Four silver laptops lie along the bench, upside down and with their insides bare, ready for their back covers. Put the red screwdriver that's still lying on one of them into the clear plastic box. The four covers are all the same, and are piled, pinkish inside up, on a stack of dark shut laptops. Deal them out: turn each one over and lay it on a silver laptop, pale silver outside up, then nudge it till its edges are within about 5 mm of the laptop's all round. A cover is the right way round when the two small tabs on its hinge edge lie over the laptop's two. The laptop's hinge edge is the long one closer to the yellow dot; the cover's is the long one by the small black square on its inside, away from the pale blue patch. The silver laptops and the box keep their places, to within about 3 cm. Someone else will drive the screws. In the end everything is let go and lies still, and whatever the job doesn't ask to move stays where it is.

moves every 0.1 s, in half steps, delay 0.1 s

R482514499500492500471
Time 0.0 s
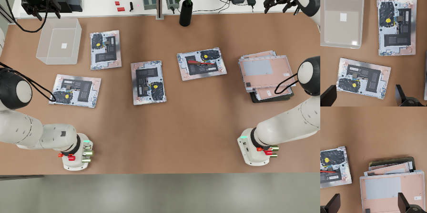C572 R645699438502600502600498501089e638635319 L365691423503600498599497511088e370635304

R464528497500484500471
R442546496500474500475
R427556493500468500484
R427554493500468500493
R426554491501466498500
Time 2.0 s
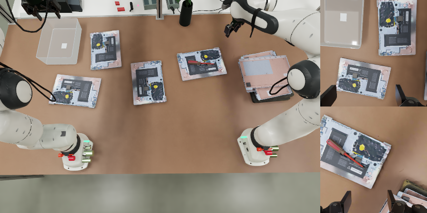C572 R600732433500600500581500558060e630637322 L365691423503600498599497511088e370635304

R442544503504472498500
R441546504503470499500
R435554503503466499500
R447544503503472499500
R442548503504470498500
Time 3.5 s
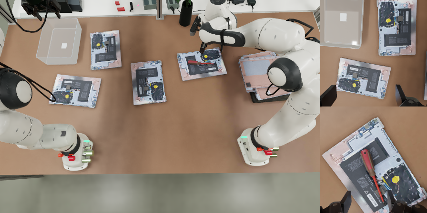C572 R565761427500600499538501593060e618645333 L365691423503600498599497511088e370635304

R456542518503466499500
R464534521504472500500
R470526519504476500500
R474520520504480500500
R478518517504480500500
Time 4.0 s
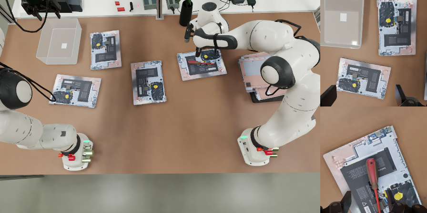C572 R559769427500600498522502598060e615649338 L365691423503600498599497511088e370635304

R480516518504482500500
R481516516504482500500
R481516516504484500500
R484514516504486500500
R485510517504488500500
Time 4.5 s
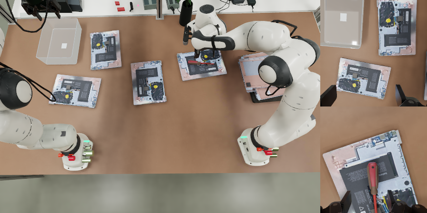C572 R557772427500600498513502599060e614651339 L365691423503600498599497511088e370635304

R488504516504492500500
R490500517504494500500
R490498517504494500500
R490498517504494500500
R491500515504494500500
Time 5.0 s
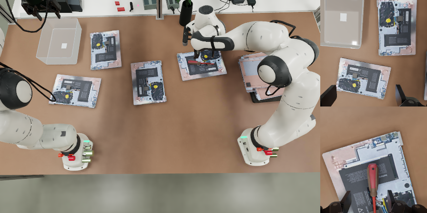C572 R556773427500600498511502599060e613652340 L365691423503600498599497511088e370635304

R491500515504496500500
R491500515504496500500
R491500515
R491500515
R491500515
R491500515
R493500512
R495500509
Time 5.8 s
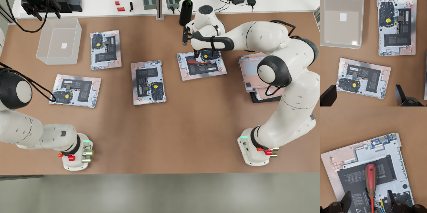C572 R556773428500600499510501599060e613652340 L365691423503600498599497511088e370635304

R497500505
hold
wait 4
R501504498500510500500
R501508498500522500500
R503512499500536500500
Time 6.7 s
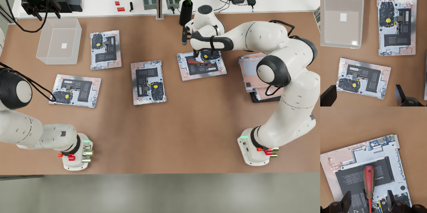C572 R555773429500600500510500599060e613652340 L365691423503600498599497511088e370635304

R504514498500546500500
R504516498500554500500
R503516495500558500500
R501516494499562502500
R502516492499564502500
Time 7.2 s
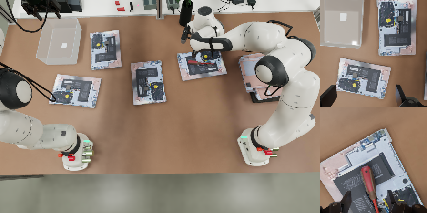C572 R556776429501600501535499594060e612653341 L365691423503600498599497511088e370635304

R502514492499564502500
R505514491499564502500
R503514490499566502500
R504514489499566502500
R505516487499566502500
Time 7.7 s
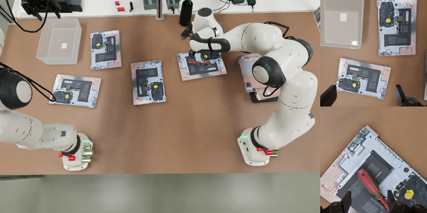C572 R556778429501600501568499574060e610654341 L365691423503600498599497511088e370635304

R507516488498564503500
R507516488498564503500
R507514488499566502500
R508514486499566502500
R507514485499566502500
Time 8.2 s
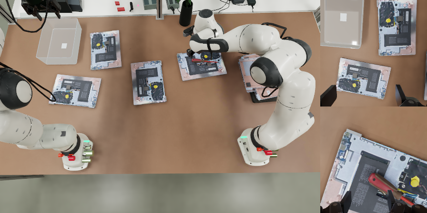C572 R557781429501600500588499548060e609655341 L365691423503600498599497511088e370635304

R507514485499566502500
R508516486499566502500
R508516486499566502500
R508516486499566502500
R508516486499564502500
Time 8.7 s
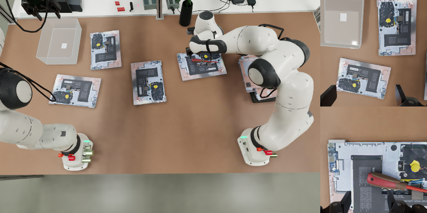C572 R557783429501600501599499514060e607655340 L365691423503600498599497511088e370635304

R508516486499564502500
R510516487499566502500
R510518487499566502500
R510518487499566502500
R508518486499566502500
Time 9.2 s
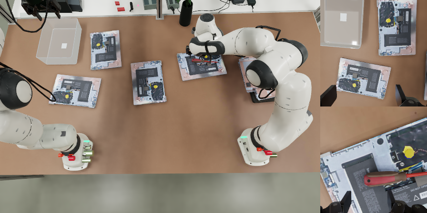C572 R558786429501600501597499475060e605656340 L365691423503600498599497511088e370635304

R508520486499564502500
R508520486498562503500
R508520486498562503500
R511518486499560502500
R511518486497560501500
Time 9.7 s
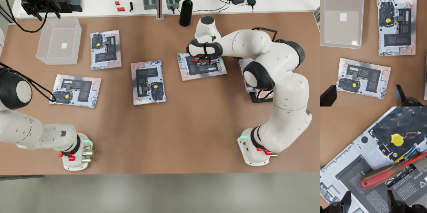C572 R558790428500600501583500445060e603657339 L365691423503600498599497511088e370635304

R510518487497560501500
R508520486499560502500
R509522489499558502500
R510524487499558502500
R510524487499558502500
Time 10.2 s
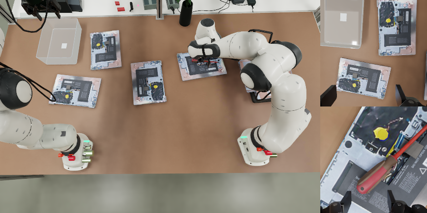C572 R558793428501600501562500422060e600658339 L365691423503600498599497511088e370635304

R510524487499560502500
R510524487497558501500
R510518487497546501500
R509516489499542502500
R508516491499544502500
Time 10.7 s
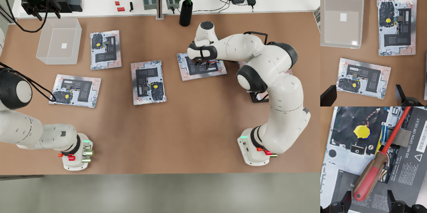C572 R559797428501600501541500409060e598660339 L365691423503600498599497511088e370635304

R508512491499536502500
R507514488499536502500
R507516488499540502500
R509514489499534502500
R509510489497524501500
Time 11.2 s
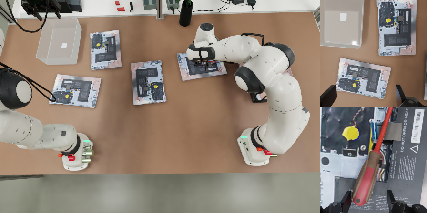C572 R559799428501600501524501403060e596661339 L365691423503600498599497511088e370635304

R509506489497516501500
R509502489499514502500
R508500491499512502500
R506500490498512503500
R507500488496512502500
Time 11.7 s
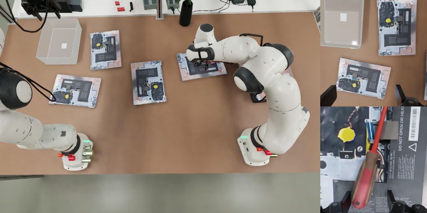C572 R559800428501600501520501402060e596662339 L365691423503600498599497511088e370635304

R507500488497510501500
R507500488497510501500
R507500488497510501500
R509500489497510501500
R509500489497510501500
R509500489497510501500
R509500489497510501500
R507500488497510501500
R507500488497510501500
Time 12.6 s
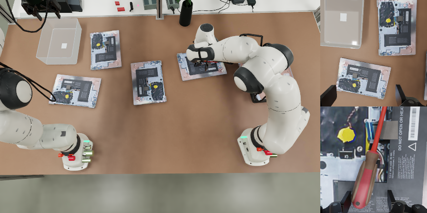C572 R559800428501600501518501402060e596662338 L365691423503600498599497511088e370635304

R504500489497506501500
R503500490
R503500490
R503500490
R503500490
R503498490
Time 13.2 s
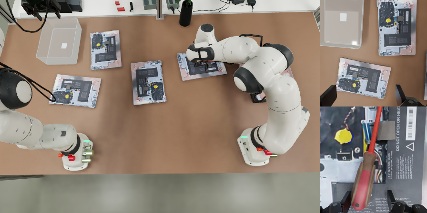C572 R559800427501600500516500401060e596662338 L365691423503600498599497511088e370635304

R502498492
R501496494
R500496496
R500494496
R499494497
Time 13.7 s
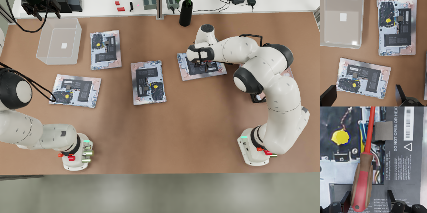C572 R560800427501600500516500401060e595661338 L365691423503600498599497511088e370635304

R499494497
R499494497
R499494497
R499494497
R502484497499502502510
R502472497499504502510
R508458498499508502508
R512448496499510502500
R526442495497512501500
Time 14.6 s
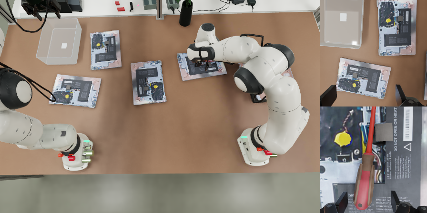C572 R560798428500600501513501401070e596660337 L365691423503600498599497511088e370635304

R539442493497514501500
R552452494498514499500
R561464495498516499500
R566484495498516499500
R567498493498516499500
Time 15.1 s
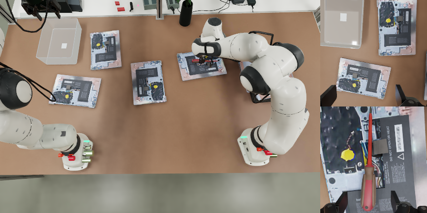C572 R567790429500600501504501400070e600656335 L365691423503600498599497511088e370635304

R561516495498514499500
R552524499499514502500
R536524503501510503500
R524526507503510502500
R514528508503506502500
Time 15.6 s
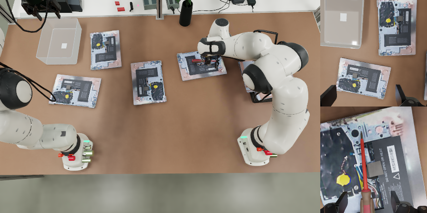C572 R578793428501600499494499400070e602654335 L365691423503600498599497511088e370635304

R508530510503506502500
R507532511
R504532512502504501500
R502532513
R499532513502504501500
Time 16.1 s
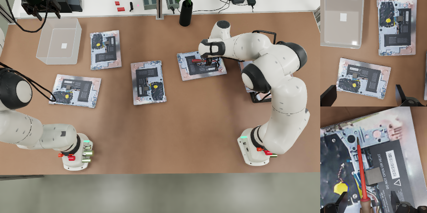C572 R580796428501600498491498400070e601656336 L365691423503600498599497511088e370635304

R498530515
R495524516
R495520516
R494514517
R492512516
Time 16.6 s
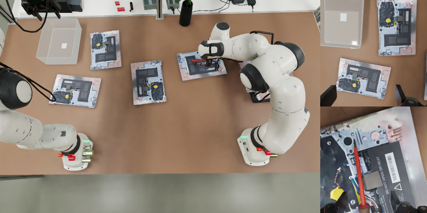C572 R581798427501600498489498401070e601657337 L365691423503600498599497511088e370635304

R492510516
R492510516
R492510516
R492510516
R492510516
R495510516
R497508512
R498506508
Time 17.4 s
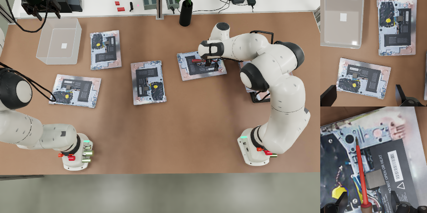C572 R580799429500600499489499401070e601657338 L365691423503600498599497511088e370635304

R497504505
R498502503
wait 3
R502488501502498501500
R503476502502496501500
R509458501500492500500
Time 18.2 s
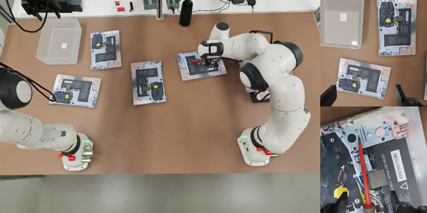C572 R580800430500600500489500401070e601658339 L365691423503600498599497511088e370635304

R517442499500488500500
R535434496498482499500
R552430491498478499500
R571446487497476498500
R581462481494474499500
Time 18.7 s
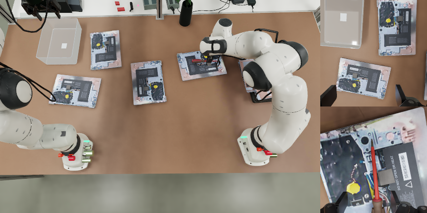C572 R582793433499600502494502400070e604655338 L365691423503600498599497511088e370635304

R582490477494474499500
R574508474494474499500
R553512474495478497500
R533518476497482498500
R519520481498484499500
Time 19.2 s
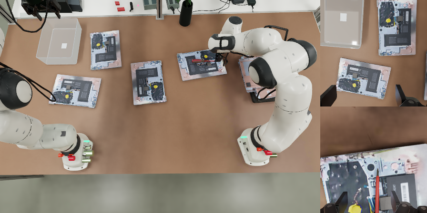C572 R595793433500600500505501400070e608654339 L365691423503600498599497511088e370635304

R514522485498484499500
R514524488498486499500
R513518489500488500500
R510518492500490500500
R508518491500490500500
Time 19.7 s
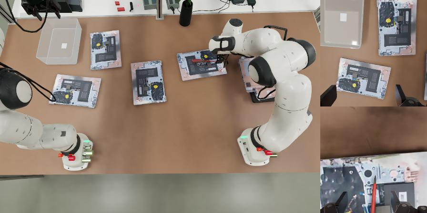C572 R597797432500600500510500400070e609655341 L365691423503600498599497511088e370635304

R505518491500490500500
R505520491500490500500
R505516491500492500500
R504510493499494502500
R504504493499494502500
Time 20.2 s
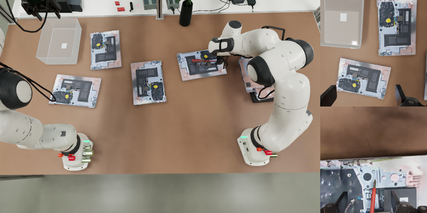C572 R597800432501600500512500401070e608656342 L365691423503600498599497511088e370635304

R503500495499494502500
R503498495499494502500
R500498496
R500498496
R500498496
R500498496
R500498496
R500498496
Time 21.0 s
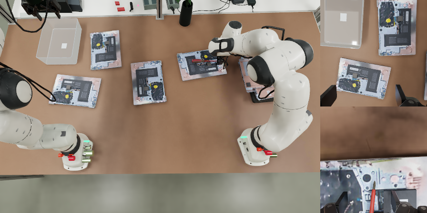C572 R597800432500600500513500401070e608656342 L365691423503600498599497511088e370635304

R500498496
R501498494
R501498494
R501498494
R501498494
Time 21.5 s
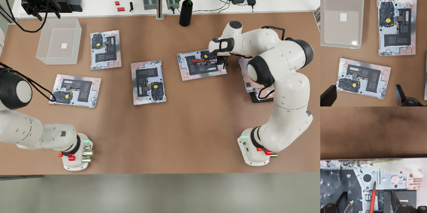C572 R597800432500600500515500401070e608656342 L365691423503600498599497511088e370635304

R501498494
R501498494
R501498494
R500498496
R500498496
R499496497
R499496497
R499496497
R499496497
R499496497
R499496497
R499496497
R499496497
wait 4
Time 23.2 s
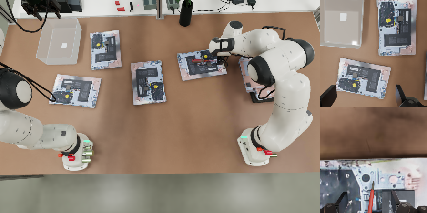C572 R597800431500600499514500401070e609656342 L365691423503600498599497511088e370635304

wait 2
R490492501501504498500
R481482500501506498500
R455476501501510498500
R433472499501512498500
R413478501501512498500
R404484505502512497500
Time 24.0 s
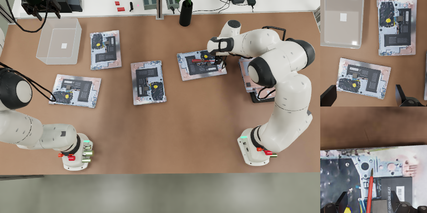C572 R591797430498600499511500401070e608655340 L365691423503600498599497511088e370635304

R422492509500510496500
R423500512501510494500
R425508516501512494500
R436514518501510494500
R438522519502510492500
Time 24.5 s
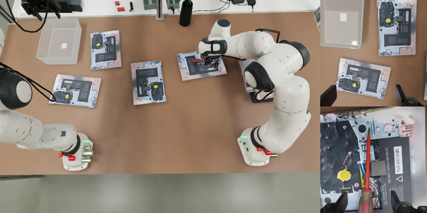C572 R574793428497600499506499400070e603655337 L365691423503600498599497511088e370635304

R444526520502508492500
R448526520501508494500
R463524520501506494500
R469524521501508494500
R474524520501508494500
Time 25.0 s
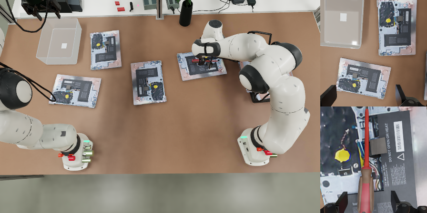C572 R566795429497600499504499400070e599657337 L365691423503600498599497511088e370635304

R474524520501508494500
R474526517501506494500
R476524516501506494500
R479526515501506494500
R481528516503508495500
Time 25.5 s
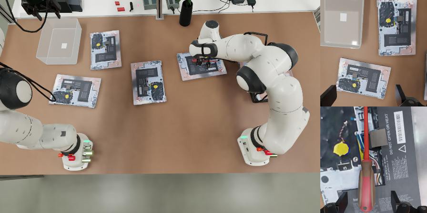C572 R562796429498600499501499400070e597660338 L365691423503600498599497511088e370635304

R484530516502508497500
R485526517502506497500
R487522518502504497500
R489518519502504497500
R490516517502504497500
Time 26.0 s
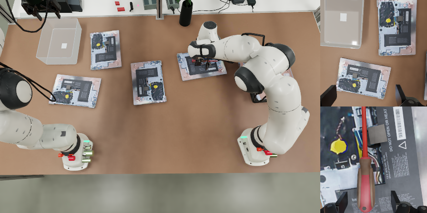C572 R561798429499600499500499400070e596661338 L365691423503600498599497511088e370635304

R491516515502504497500
R491516515502504497500
R492516514502504497500
R492516514502504497500
R492516514502504497500
R492516514502504497500
R492516514502504497500
R492516514
R494512510
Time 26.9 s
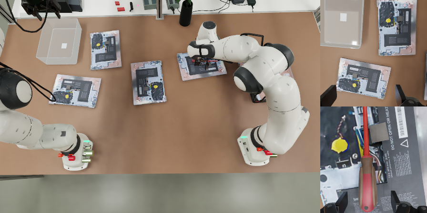C572 R561799430499600499499499400070e596662339 L365691423503600498599497511088e370635304

R498506508
R501502505
R501498505
R502496504
R502496504
